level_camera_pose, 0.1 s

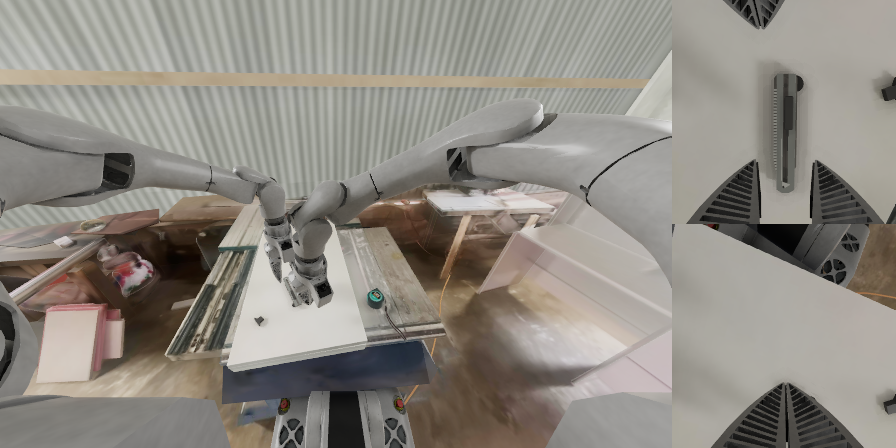R -89 545 383, -11 98 17, -86 -1 -52, 0. L -183 550 493, 0 100 0, -85 0 -52, 50. Base. Camera 674, 0 55 84, 100 0 0
R478636346489598517414499448000 L454637373500600500415500448050 B500500500

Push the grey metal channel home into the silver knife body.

R478636345489598517414499448000 L455636373500600500415501448051
